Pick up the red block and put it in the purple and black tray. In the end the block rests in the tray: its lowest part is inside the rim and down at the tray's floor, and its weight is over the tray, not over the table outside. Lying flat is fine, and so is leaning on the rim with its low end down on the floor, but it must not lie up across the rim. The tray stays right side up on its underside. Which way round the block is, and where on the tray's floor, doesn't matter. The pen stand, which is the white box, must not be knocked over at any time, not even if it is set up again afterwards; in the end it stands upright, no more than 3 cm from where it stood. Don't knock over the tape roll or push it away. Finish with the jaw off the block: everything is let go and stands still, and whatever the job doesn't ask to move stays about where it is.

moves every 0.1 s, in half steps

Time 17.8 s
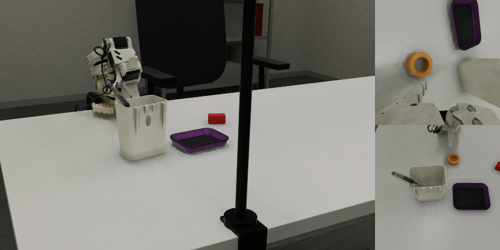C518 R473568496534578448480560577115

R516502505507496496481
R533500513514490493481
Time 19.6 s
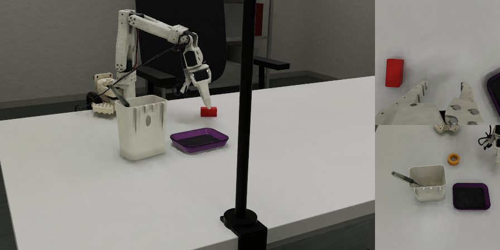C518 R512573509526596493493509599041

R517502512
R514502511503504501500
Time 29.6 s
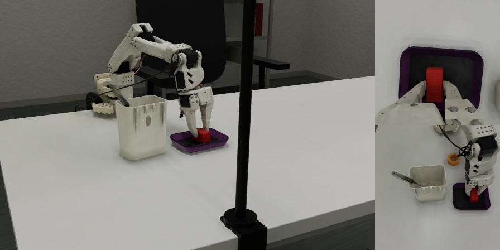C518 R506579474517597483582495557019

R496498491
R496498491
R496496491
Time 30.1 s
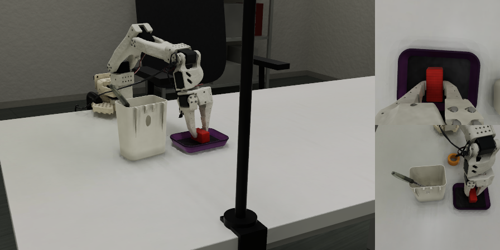C518 R505579473517597483583495556019

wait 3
R501500502500500500515
R503500501500500500515
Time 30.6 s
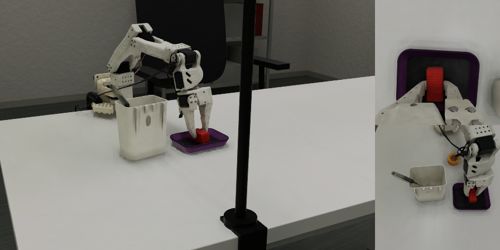C518 R505579473518597482583495556025

R501480502500498500512
R500460504
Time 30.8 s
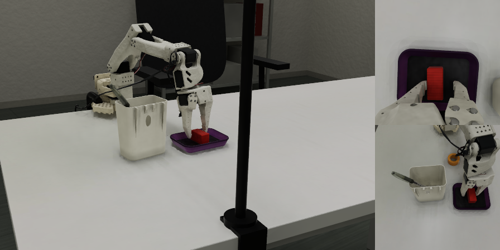C518 R505578473517597483583495556032

R492434515
R485414523
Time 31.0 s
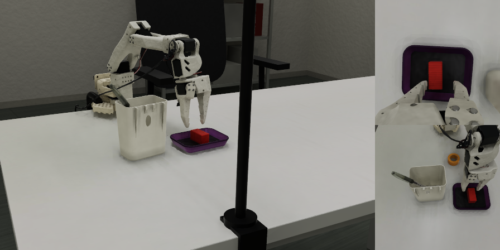C518 R504570474517597483583495556032

R491444518
R500484509
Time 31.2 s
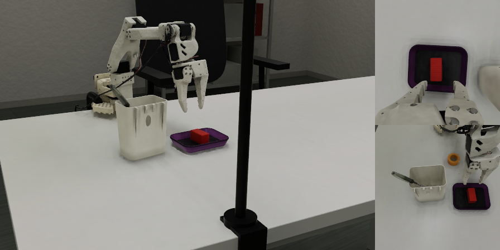C518 R503565475519596481583495556032

R501500506
R500500504
R501500506
R501500506
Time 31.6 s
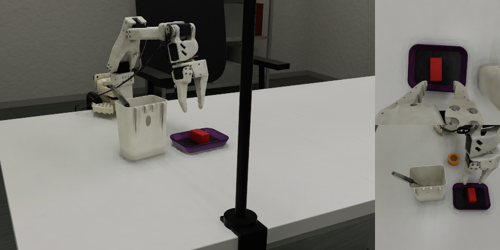C518 R503565475518597482583495556032

hold
hold
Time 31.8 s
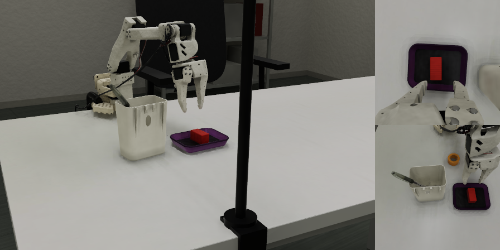C518 R503565475518597482583495556032

hold
hold
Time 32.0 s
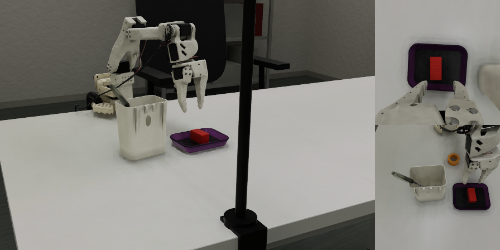C518 R503565475518597482583495556032

hold
hold
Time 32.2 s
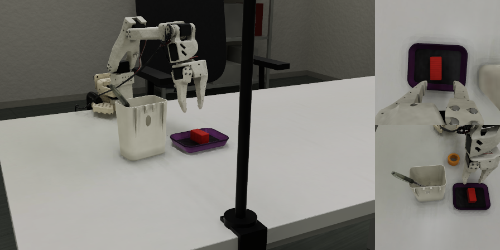C518 R503565475518597482583495556032

hold
hold
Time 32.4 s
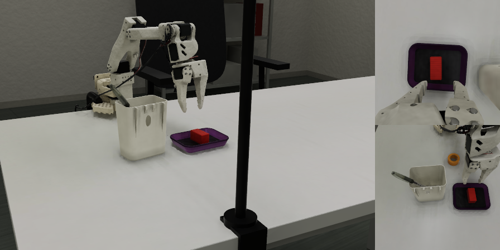C518 R503565475518597482583495556032

hold
hold
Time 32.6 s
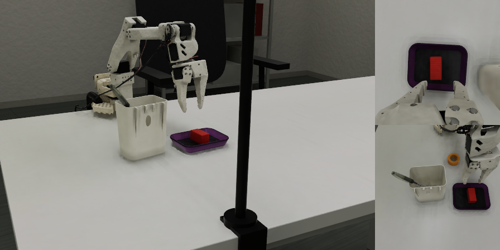C518 R503565475518597482583495556032

hold
hold
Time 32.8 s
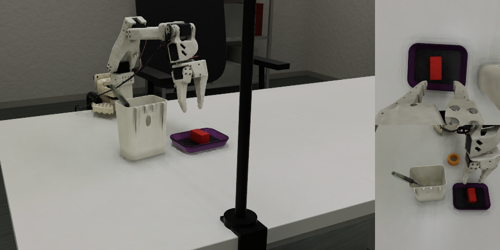C518 R503565475518597482583495556032

done
